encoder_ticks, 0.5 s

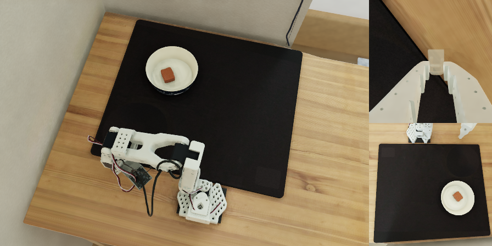R joints -87 -3 21 72 64, 4 187 41, 0 -1 -100, -84 54 0, 8. Camera -197 1 853, 38 8 -92, 22 -98 0
1063,2013,2283,2869,2772,8

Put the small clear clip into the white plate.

1095,2013,2226,2916,2747,0
